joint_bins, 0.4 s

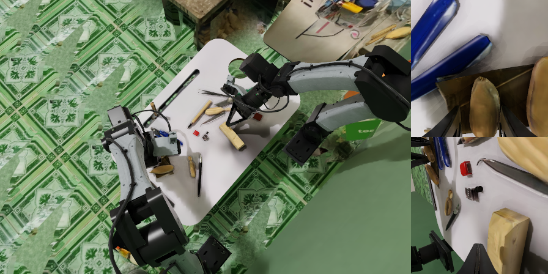R joints 8 78 26 -12 -51 30, 221 -115 54, 16 81 -57, -9 -56 -82, 0. L joints -22 118 84 -59 11 106, 331 110 21, -11 -16 -98, -79 61 -1, 33. Camera 104 130 878, 17 -19 -97, -75 -67 0

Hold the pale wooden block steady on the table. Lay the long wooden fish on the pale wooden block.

128 128 128 128 128 128 0 128 106 112 138 135 80 83
